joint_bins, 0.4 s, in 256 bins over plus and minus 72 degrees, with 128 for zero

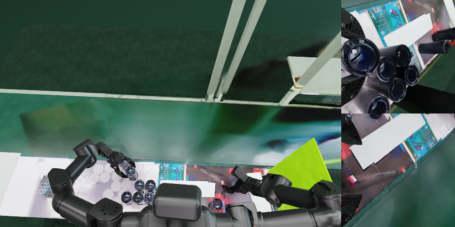R joints 8 -114 48 -133 -61 0 -1, 250 -317 213, 33 38 -86, 77 -64 0, 85. L joints -52 63 -84 -73 22 -37 -73, 302 263 179, -38 -59 -71, -84 53 1, 61. Camera -4 28 1489, 48 -1 -88, 1 -100 1

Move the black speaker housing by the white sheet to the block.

128 128 128 128 128 128 128 207 134 128 130 132 119 109 121 121
